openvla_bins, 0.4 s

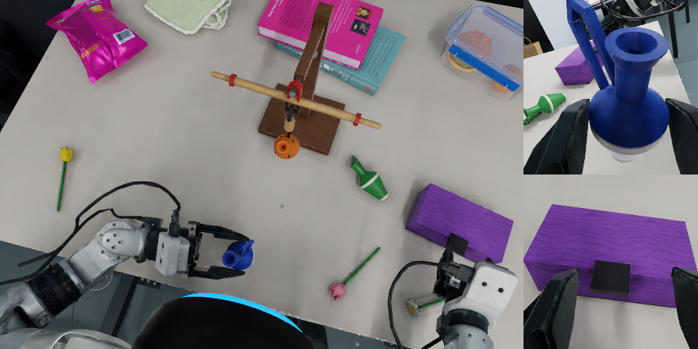R 322 129 591, 37 -66 66, 92 33 -19, 51. L -32 118 554, 99 14 1, -14 99 -6, 42. Camera 693, 0 -37 -93

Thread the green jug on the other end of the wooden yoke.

134 106 123 89 125 88 162 128 128 128 128 128 128 85
